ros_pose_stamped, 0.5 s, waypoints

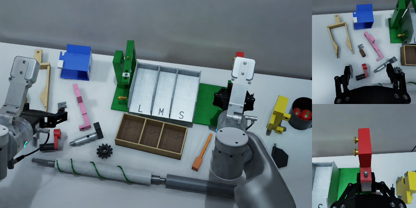R 669 -110 141, 87 -5 -50, -3 -100 5, 16. L 526 294 186, 71 1 -71, 1 -100 0, 71. Camera 103 -15 1043, 48 8 -87, 15 -99 0
right_pose: {position: {x: 0.6690, y: -0.1098, z: 0.1406}, orientation: {x: 0.866, y: -0.003, z: 0.500, w: 0.028}}
right_gripper: {position: 0.0161}
left_pose: {position: {x: 0.5262, y: 0.2941, z: 0.1860}, orientation: {x: -0.924, y: -0.003, z: -0.383, w: 0.002}}
left_gripper: {position: 0.0710}

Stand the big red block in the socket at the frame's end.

right_pose: {position: {x: 0.6689, y: -0.1100, z: 0.1241}, orientation: {x: 0.866, y: -0.003, z: 0.500, w: 0.028}}
right_gripper: {position: 0.0000}
left_pose: {position: {x: 0.5262, y: 0.2941, z: 0.1861}, orientation: {x: -0.924, y: -0.003, z: -0.383, w: 0.002}}
